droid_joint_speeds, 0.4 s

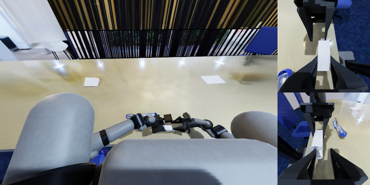R joints 18 58 -10 -96 22 -31 -72, 339 -171 65, 0 94 -35, 100 -1 -2, 40. L joints -5 35 -57 -118 -12 33 -39, 322 -105 67, -2 -70 -72, -100 1 1, 31. Torso joints 695. Base. Camera 65 60 672, 69 0 -72, 0 -100 0

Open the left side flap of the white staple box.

[-0.02, -0.06, -0.03, -0.02, -0.08, 0.05, 0.05, 0.56, 0.01, 0.00, -0.01, -0.02, -0.02, 0.01, 0.03, 0.76, 0.000, 0.000, 0.000, 0.000]
